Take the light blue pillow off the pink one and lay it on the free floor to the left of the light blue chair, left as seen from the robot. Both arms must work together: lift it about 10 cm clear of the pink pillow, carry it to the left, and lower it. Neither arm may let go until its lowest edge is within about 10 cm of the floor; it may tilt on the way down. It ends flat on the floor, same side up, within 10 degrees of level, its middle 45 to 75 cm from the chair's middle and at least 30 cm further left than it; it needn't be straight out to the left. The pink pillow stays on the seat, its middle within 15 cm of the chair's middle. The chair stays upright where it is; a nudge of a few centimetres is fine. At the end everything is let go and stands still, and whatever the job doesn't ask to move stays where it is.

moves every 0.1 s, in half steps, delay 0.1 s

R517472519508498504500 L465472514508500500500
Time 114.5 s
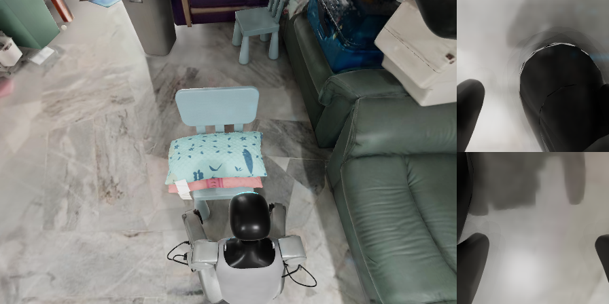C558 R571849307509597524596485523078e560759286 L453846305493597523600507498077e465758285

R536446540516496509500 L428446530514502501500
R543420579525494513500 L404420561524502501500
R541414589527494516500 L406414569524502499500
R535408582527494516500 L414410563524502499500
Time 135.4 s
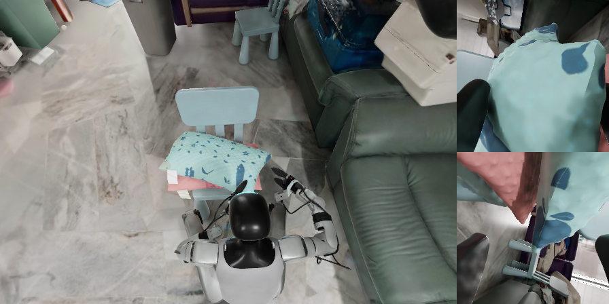C558 R546752376436525573475404511078e585739299 L516746356553502585516598488068e456753295

R502468506510502505500 L494508492
R502470506508502504500 L494506494
R502470508508502504500 L494506494
R504470508508502504500 L494506496
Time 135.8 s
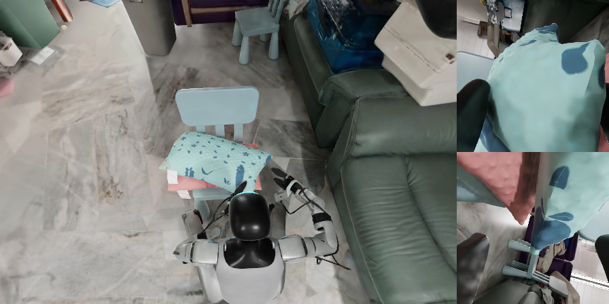C558 R545752375436525573476404511078e585740299 L516746355554502584516598488068e455753294

R504470508508500504500 L494508498
R504470508508500504500 L496508500
R504470506508500504500 L496508500
R504468506510502505500 L496508500
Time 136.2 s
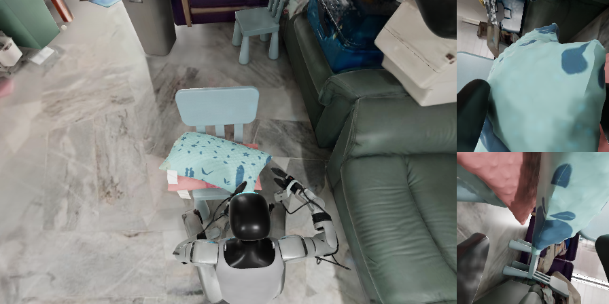C558 R546752375436525573476404511078e585740299 L516746355554502584516598488068e455753294

R504468506510502505500 L496508500
R504466508510502505500 L496508500
R504468508510502505500 L496508500
R504468508508502504500 L496508500
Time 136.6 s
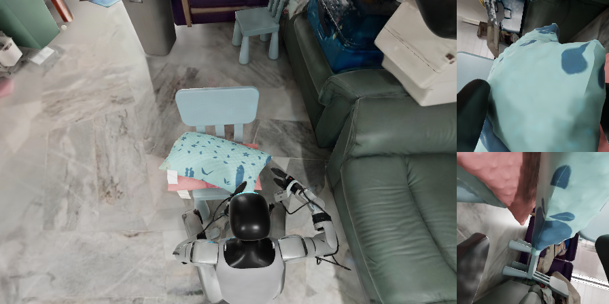C558 R545752375436524573476404511078e585740299 L516746355554502584516598488068e455753294

R504468508508502502500 L496506500
R504470508508502502500 L496506500
R504468508510502505500 L496506500
R506468508510502505500 L496506500
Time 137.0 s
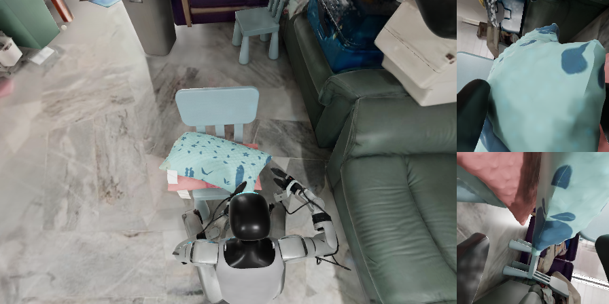C558 R545752375436525573476404511078e585740299 L516746355554502584517598487068e455752293

R504468508510500505500 L496506500
R506470508508502504500 L496506500
R506470508508502502500 L498506500
R504468508508502502500 L498506500
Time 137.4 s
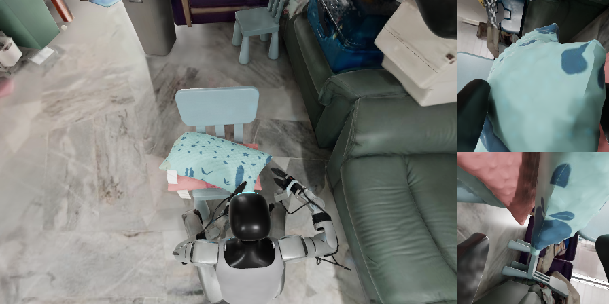C558 R545752375436524573476403511078e585740299 L516746354555502584517598487068e455752293

R504468508508502502500 L498506500
R504468508510502505500 L498504500
R506468508510502505500 L498504500
R506468508510500505500 L500504500
